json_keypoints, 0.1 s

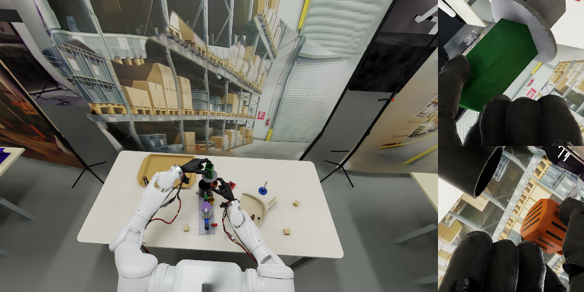R 530 11 203, 22 92 31, -97 23 1, 45, tips 4 -108 208, 10 -167 202, -3 -123 128, 10 -123 116, 29 -121 107. L 536 38 356, -20 -97 -17, 98 -20 0, 39, tips -9 119 223, -8 166 206, -14 122 126, 0 125 114, 14 123 106. Camera -74 -20 1255, 66 1 -75, 5 -100 3
{"right": {"points": [503.3, -100.4, 165.9, 561.7, 3.0, 202.8, 498.3, 18.0, 203.6], "thumb": [3.8, -108.1, 207.6], "index": [9.5, -166.6, 201.7], "middle": [-3.3, -123.2, 128.0], "ring": [9.8, -123.2, 116.2], "little": [29.2, -121.0, 107.3]}, "left": {"points": [559.7, 153.5, 376.9, 564.7, 31.8, 356.4, 507.3, 43.5, 356.6], "thumb": [-8.9, 119.3, 222.9], "index": [-7.9, 166.3, 205.5], "middle": [-13.9, 122.4, 125.7], "ring": [-0.2, 124.9, 114.2], "little": [14.3, 123.2, 105.6]}}

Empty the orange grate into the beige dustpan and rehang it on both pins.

{"right": {"points": [504.0, -98.2, 169.5, 559.3, 5.9, 206.7, 501.3, 19.4, 207.3], "thumb": [3.6, -108.2, 207.6], "index": [9.4, -166.8, 201.9]}, "left": {"points": [559.5, 153.4, 377.0, 560.8, 32.5, 356.3, 511.1, 42.6, 356.5], "thumb": [-9.6, 119.6, 222.9], "index": [-8.0, 166.5, 205.6]}}
